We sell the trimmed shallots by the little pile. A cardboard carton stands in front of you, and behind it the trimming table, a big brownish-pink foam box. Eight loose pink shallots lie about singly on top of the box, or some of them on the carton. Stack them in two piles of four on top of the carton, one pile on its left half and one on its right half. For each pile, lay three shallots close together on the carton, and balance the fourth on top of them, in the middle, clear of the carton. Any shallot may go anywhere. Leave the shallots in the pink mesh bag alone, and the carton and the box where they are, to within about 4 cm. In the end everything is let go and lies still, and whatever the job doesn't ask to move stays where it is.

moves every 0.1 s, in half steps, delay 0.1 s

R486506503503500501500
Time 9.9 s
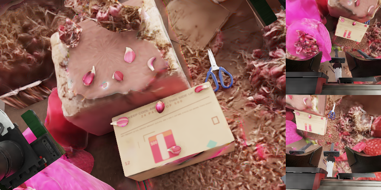C562 R529626338476589539589503546087 L407627273476589540585499553087

R470512508506500504500
R434538524509502505500
R403554539514506506500
R382562554520510508493
R374560565524514513493
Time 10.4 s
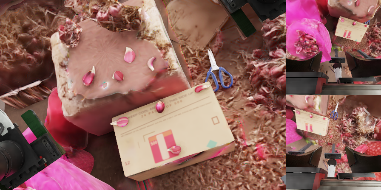C562 R516636339475589538587503550085 L407627273476589540585499553087

R369560578527518514493
R366566582527518514500
R362568581527518514495
R363566579528518515500
R355546585530518521495
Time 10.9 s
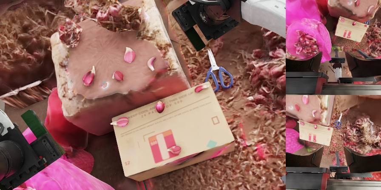C562 R490653349473584547588501548076 L407627273476589540585499553087

R350530589534516523500
R347530589534516523500
R346526585534516523500
R347528582534516523500
R347532580531514523500
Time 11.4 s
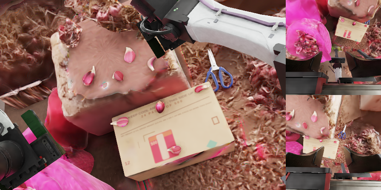C562 R462668361471576558590501544073 L407627273476589540585499553087

R351534578531514523500
R352534575530514521500
R364528567529514519500
R374522560527514518500
R396514551524514517500
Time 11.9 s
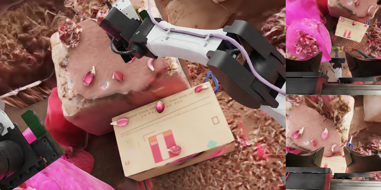C562 R435681372468565569591501541073 L407627273476589540585499553087

R413510545520512514500
R436508538517512512500
R450506529513510509500
R474526515507508501500
R489544505502508495500
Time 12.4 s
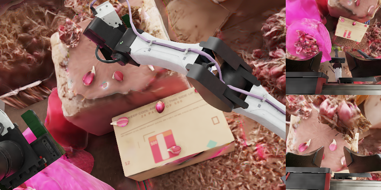C562 R422684378466556576592503539073 L407627273476589540585499553087

R499544498501506493500
R501532497499506494500
R502516499500504496500
R502510499
R502510499
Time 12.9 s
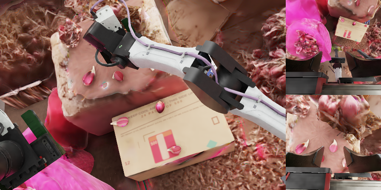C562 R422688378468557575592501538073 L407627273476589540585499553087

R502512499
R500510500
R499508498
R500504500
hold
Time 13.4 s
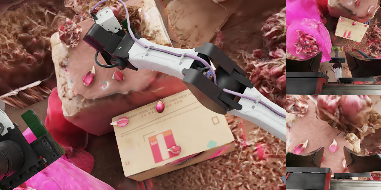C562 R422689378470558576593500537073 L407627273476589540585499553087

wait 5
R500502500501500502500
R499502498
R498516496
R500528496
R499542494
R496544496
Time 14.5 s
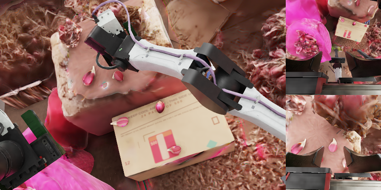C562 R423694377472559575593499536073 L407627273476589540585499553087

R493534499504500507500
R487526502506500508500
R487526502505500506500
R489528501504500504500
R493534499
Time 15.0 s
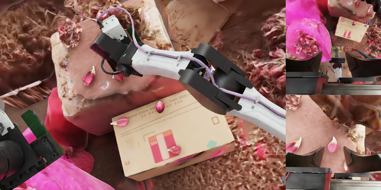C562 R422699377471558576593499536073 L407627273476589540585499553087

R495536498
R497532499
R497530499
R496524497
R496522497
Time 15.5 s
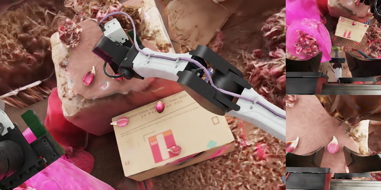C562 R422702377471558576593500536073 L407627273476589540585499553087

R498522496
R498522496
R500522496
R500522496
R500522496
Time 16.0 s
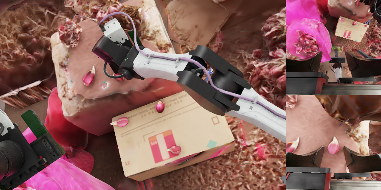C562 R422702377471557577593500536073 L407627273476589540585499553087

R500522496
R502522495
R504520494
R505520493
R507520492496498496500
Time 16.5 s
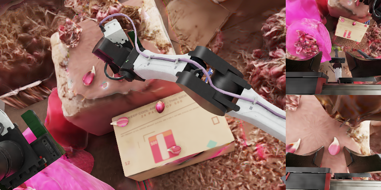C562 R421702378470555578594501535073 L407627273476589540585499553087

R508520494496498496500
R507520492494498496500
R508520494493496495500
R510520493493496495500
R510520493493496495500
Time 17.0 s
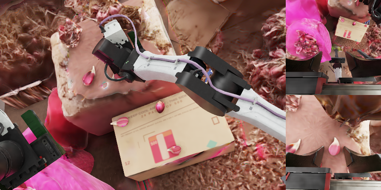C562 R421702378470554579594501535073 L407627273476589540585499553087

R509518491493498495494
R508518489493496495494
R508518489492496493488
R509518491492496493488
R509518491490496494488
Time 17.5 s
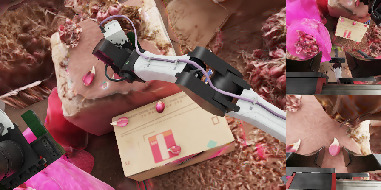C562 R421702378470553579594501535059 L407627273476589540585499553087

R506516490493496495488
R505516488493496495488
R505516488493496495488
R506516490493498495488
R506516490493498495488
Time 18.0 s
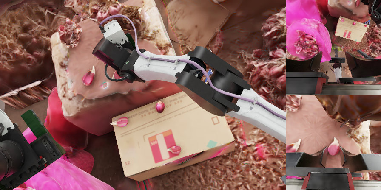C562 R421702378470553579594501535042 L407627273476589540585499553087

R506516490494498496488
R506516490494498496494
R506516490493498495494
R496444496498498505494
R485372501505498515504
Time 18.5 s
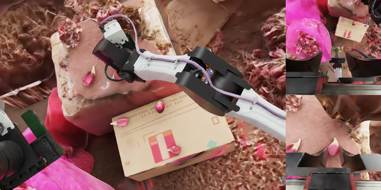C562 R421702378470553579594501535041 L407627273476589540585499553087

R497358490503498510500
R510344484502500508500
R522326476508502512500
R523308471514502520500
R529312455520500528500
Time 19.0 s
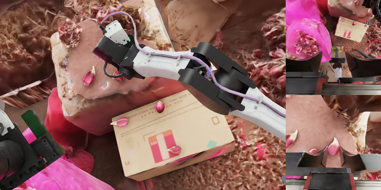C562 R429699370473565571592495539042 L407627273476589540585499553087

R529322446525500532500
R533342432527498536500
R531352431529498541500
R535364427530498543500
R535370427529498546500
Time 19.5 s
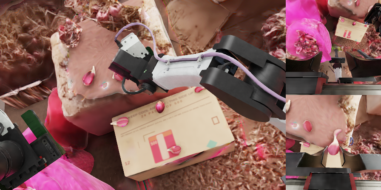C562 R449695347473570566589492545042 L407627273476589540585499553087

R530400434529500546500
R524432439529500546500
R512488456527502540500
R505532469526504534500
R482538491526506539500
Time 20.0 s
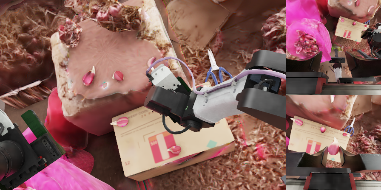C562 R468707325468571563585491553042 L407627273476589540585499553087

R466540503527508542500
R453524514527510545500
R442504522527510547500
R428474531528510548500
R426458534527510547500
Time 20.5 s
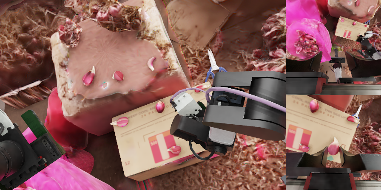C562 R476730318468571562583490554042 L407627273476589540585499553087

R427440538526510543500
R430430539525510541500
R435428541523510538500
R441432538521510534500
R443434537522510531500
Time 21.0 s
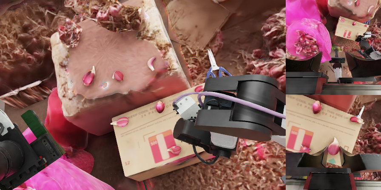C562 R473730318463568564584494554042 L407627273476589540585499553087

R444436536521510530500
R448440535518510527500
R453446527514508524500
R457452521511506522500
R467462514509504518500
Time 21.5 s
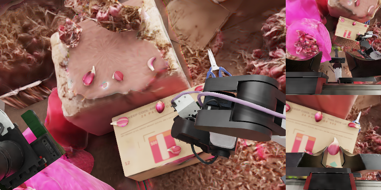C562 R470726321461561570586497551042 L407627273476589540585499553087

R475470508506502513500
R487482504502500508500
R494492501
hold
R502504499
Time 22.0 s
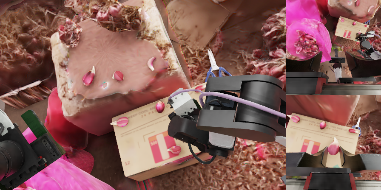C562 R466722323458556572587501550042 L407627273476589540585499553087

R502504499
R502504499
R501506497
R501504497
R501504497
R501504497
R501504497
R501504497
R502504499
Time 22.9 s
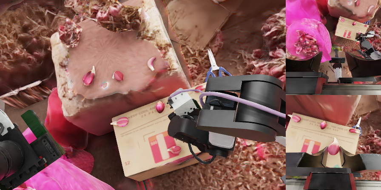C562 R466722322458556571586501550042 L407627273476589540585499553087

R504504498
R494504505
R485506510501498502500
R486514512
R497530513
R507544510
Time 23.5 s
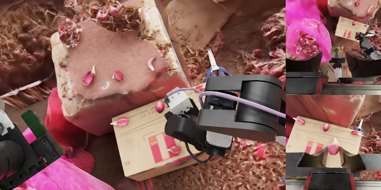C562 R462721323455555571586504551042 L407627273476589540585499553087

R511554508501500493500
R512552505501500493500
R507546505
R507540505
R507538505
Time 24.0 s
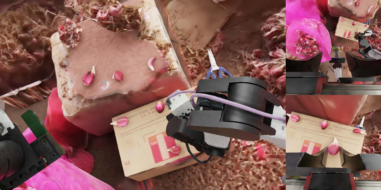C562 R463728323457556570586503551042 L407627273476589540585499553087

R510536506
R510534506
R515534504
R521534501501500493500
R521530501501500493500
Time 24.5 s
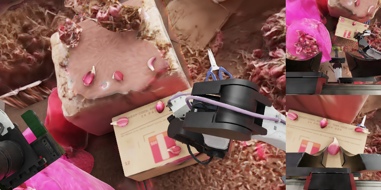C562 R463731323456556570586503551042 L407627273476589540585499553087

R521526501501500493500
R519524502501500493500
R521524501501500493500
R521524501501500493500
R521524501501500493500
R519522502501500493500
R515514504
